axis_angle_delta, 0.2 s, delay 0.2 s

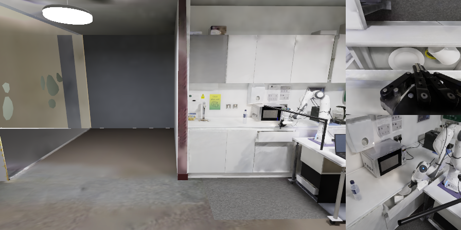R 469 -198 -22, 0 -35 -93, 100 5 -2, 0. Camera 2028 2629 789, 2 -98 -21, -100 -2 0

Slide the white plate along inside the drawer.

position: -2.7 -3.6 -8.7; rotation: -0.95 -0.30 -0.11 4.2
